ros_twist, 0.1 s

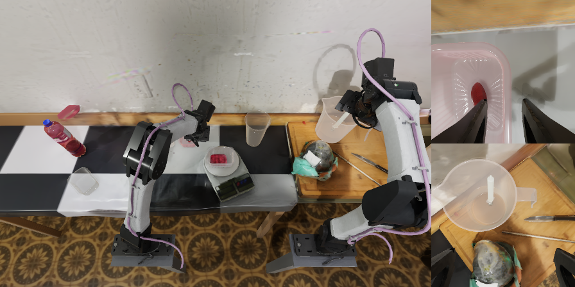R 356 -412 293, 42 -37 -83, -65 -76 1, 89. L 447 145 34, 39 13 -91, -2 -99 -14, 32. Camera -120 44 883, 53 2 -85, 0 -100 -2

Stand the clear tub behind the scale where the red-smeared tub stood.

right_twist: {linear: {x: 0.000, y: 0.000, z: 0.000}, angular: {x: 0.00, y: 0.00, z: 0.00}}
right_gripper: {position: 0.090}
left_twist: {linear: {x: -0.001, y: -0.007, z: 0.024}, angular: {x: 0.00, y: 0.00, z: 0.00}}
left_gripper: {position: 0.032}
